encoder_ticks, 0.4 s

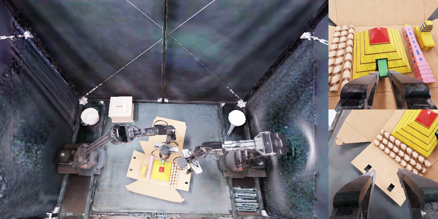R joints -3 -13 41 40 41 -54, -75 -129 124, -41 41 -82, 86 48 -19, 31. L joints 17 49 -25 -40 95 128, -3 -6 35, -72 22 -66, 28 96 2, 14. Camera -224 7 1250, 43 -1 -90, 1 -100 2
2012,1906,2520,2498,2520,1433,31,2241,2607,1761,1598,3134,3501,14

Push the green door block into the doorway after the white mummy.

2012,1906,2520,2498,2520,1433,32,2230,2607,1765,1596,3133,3501,0
